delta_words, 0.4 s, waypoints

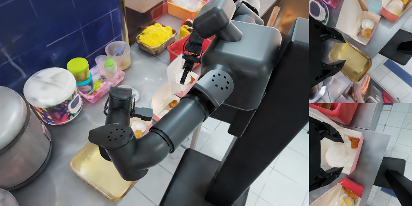R 181 1052 1037, -16 99 2, -34 -3 -94, 88. L -167 925 544, -18 98 -7, 1 -7 -100, 67. Camera 1132, 0 78 63, 100 0 0

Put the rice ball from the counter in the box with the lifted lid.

R left 7 down 18 away 9 tipaway 0 close 5 L right 0 open 1
